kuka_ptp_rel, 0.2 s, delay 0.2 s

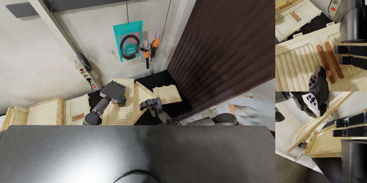R joints 128 -87 -29 79 -9 -73 11, 276 -27 208, -16 98 -14, -1 14 99, 50, tips -107 -43 148, -127 -97 150, -102 -113 151, -52 -80 39, -35 -101 38. L joints -58 -113 -82 103 -39 -15 -97, 317 151 230, -26 21 -94, 92 37 -17, 30, tips -107 50 146, -122 99 120, -92 110 124, -47 84 40, -28 103 41. Torso joints 11. Base. Camera 38 -2 906, 48 1 -88, 0 -100 -1

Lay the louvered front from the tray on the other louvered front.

R: PTP_REL {A1 0.00, A2 -0.09, A3 -0.01, A4 -0.09, A5 0.00, A6 0.02, A7 0.03}
R: GRIP(48.5)
L: PTP_REL {A1 0.06, A2 0.00, A3 0.09, A4 0.02, A5 0.00, A6 0.08, A7 -0.01}
L: GRIP(22.7)
